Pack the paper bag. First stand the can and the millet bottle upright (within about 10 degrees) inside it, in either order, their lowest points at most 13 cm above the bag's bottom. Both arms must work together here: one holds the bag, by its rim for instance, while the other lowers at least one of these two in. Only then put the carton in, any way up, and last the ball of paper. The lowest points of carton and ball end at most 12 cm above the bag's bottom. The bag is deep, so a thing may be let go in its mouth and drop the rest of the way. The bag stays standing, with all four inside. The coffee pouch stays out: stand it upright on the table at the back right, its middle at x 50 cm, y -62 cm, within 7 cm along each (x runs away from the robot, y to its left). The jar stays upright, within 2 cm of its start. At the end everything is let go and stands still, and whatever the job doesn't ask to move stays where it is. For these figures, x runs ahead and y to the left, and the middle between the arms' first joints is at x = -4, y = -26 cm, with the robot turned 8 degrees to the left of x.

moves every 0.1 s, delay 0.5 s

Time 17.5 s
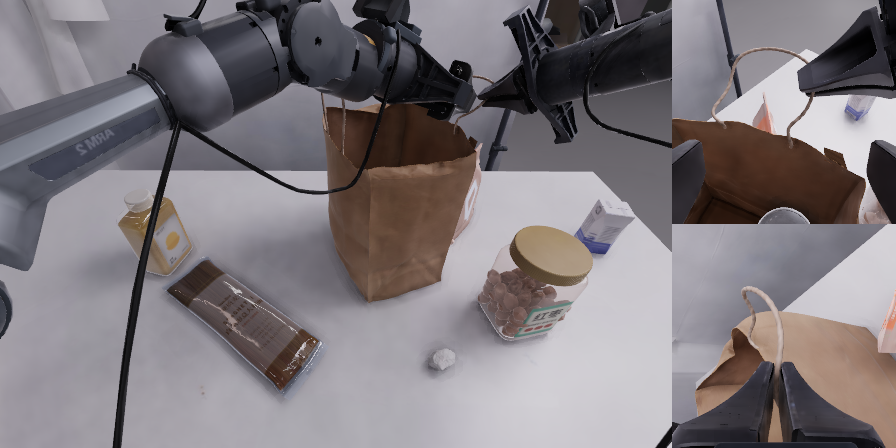C542 R548547364456552574557579479004 L528540353571545554561500421088

L481469489
L475456488
L472451488502498498500
L479462491502498499500
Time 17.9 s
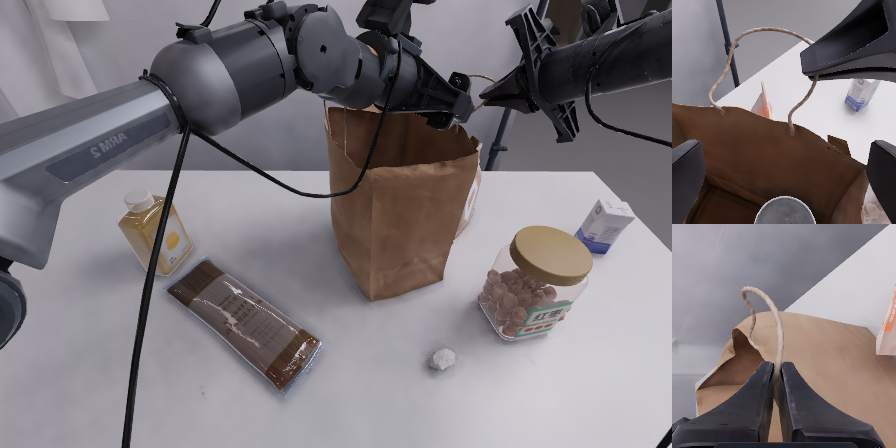C542 R548547364456552574557579479004 L528545353569550552560499420088

L475469492501497499500
L469473494501495499500
L461472495502494499500
L469478496502495499500
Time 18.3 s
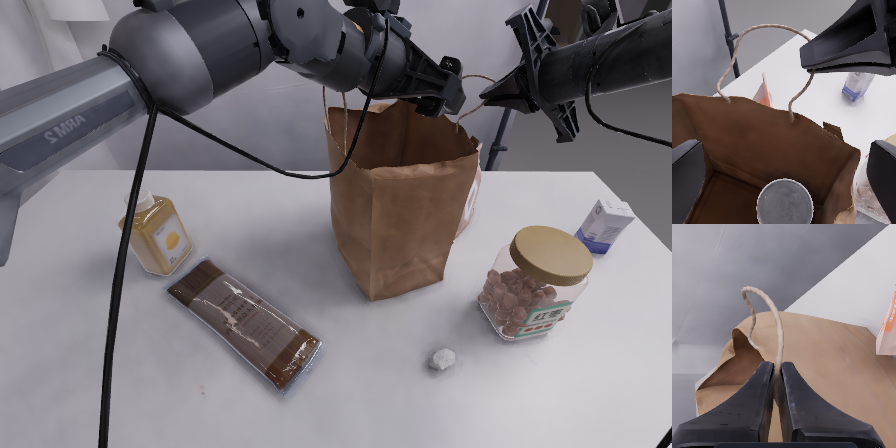C542 R548547364456552574557579479004 L521536350568552551561499421088

R499501500500500501538 L466486497501494500500
R500501500500500501538 L462494497501492500500
R500500501500500500527 L455496497501491500500
R503500502501501499507 L465495498501493499500
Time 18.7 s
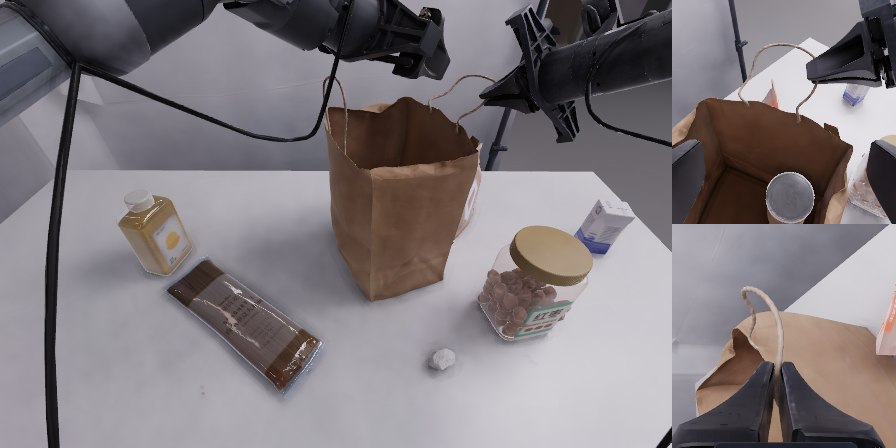C542 R548547364456552574557579479004 L513527348567551554564498423088

R504499502 L465496498503492499500
R504499502 L463500497503491499500
R504499502 L457503495503490499500
R503499502 L466500497503492499500
